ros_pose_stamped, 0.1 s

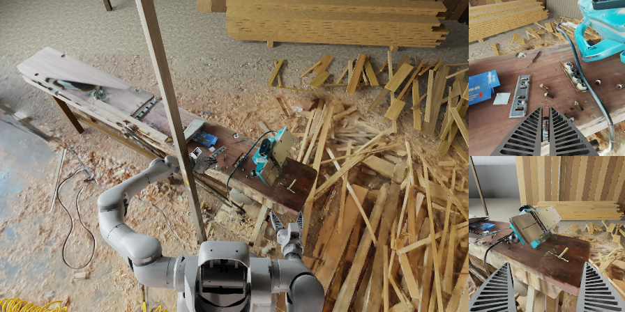R 332 -262 152, 92 -2 -39, -2 -100 0, 119. L 671 83 33, 50 -57 -65, -75 -66 0, 10. Camera -161 -19 1346, 55 0 -83, 2 -100 2
right_pose: {position: {x: 0.3318, y: -0.2624, z: 0.1523}, orientation: {x: 0.834, y: -0.010, z: 0.552, w: 0.006}}
right_gripper: {position: 0.1189}
left_pose: {position: {x: 0.6713, y: 0.0834, z: 0.0328}, orientation: {x: 0.830, y: -0.372, z: 0.378, w: 0.172}}
left_gripper: {position: 0.0098}

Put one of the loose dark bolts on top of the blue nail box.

left_pose: {position: {x: 0.7003, y: 0.0904, z: 0.0585}, orientation: {x: 0.836, y: -0.333, z: 0.405, w: 0.160}}
left_gripper: {position: 0.0000}
